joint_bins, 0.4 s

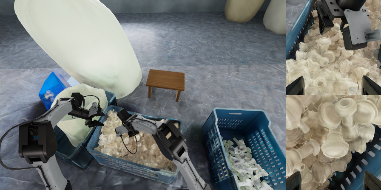R joints 44 134 99 -34 11 -72, 393 34 310, 38 11 -92, 83 40 39, 69. L joints 2 113 87 -61 49 88, 384 196 439, 6 -75 -65, -100 -6 -3, 64. Camera -64 -54 1156, 67 0 -74, -1 -100 -1

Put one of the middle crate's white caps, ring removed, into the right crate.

128 128 128 128 128 128 175 128 128 127 129 128 127 165
